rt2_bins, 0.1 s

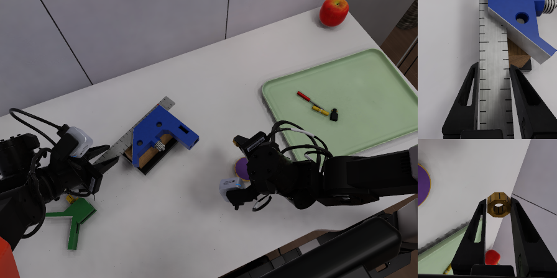R 299 -75 104, 82 13 -56, 53 20 82, 22. L 395 188 85, 36 -74 -57, -90 -43 -1, 30. Camera 91 90 687, 38 -17 -91, -40 -92 0

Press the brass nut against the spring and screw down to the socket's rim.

0 129 138 128 127 119 133 237 128 128 128 128 128 128 216
